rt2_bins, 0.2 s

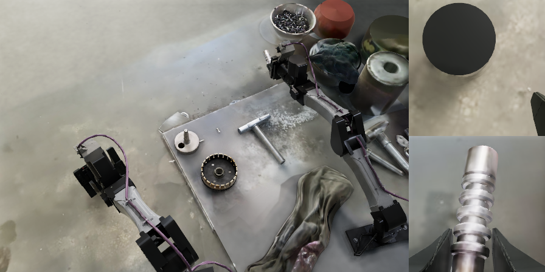R 748 -213 62, 97 14 -22, 14 -99 0, 27. L 375 511 134, 71 35 -61, 44 -90 -1, 86. Camera -193 311 1219, 50 -13 -86, -24 -97 0

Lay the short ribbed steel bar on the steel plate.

0 130 125 144 129 121 127 255 128 128 128 128 128 128 1
